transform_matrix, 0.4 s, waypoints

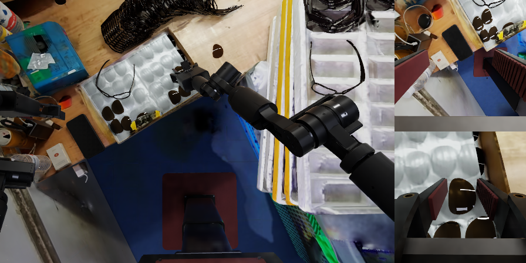R 598 76 34, 48 28 -83, 41 -91 -7, 45. L 372 453 308, 0 -3 -100, -3 -100 3, 86. Camera 225 29 1141, 11 -1 -99, -2 -100 1
right matrix: 0.773 0.415 0.481 0.598 0.313 -0.908 0.279 0.076 0.552 -0.065 -0.831 0.034; gripper: 0.045
left matrix: 1.000 -0.030 0.004 0.372 -0.030 -0.999 -0.032 0.453 0.005 0.031 -0.999 0.308; gripper: 0.086

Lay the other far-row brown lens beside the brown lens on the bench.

right matrix: 0.769 0.419 0.483 0.600 0.318 -0.906 0.279 0.076 0.554 -0.061 -0.830 0.035; gripper: 0.035
left matrix: 0.999 -0.032 0.004 0.372 -0.031 -0.999 -0.031 0.453 0.005 0.031 -1.000 0.307
